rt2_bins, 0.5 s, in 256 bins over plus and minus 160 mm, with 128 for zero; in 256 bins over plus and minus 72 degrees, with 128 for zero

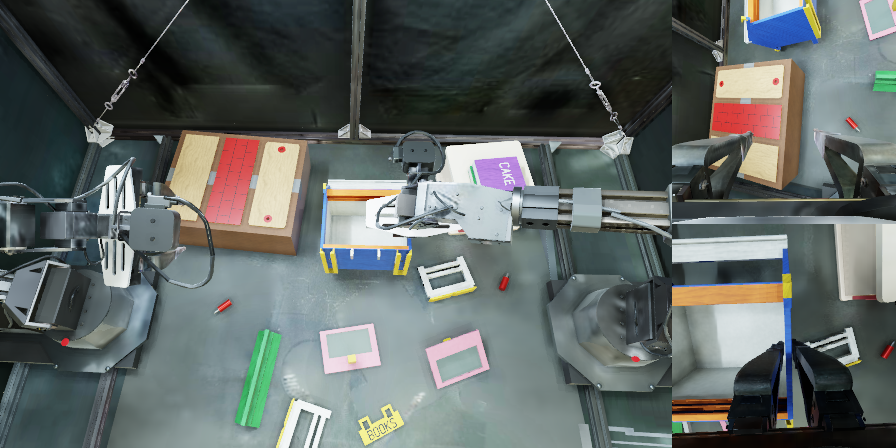R 151 -100 129, 31 -3 -95, -2 -100 3, 5. L 90 260 240, 38 -42 -83, -91 -1 -41, 59. Camera -154 8 792, 42 3 -91, 3 -100 -1

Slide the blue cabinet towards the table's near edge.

0 123 127 123 128 128 129 255 128 128 128 128 128 128 0
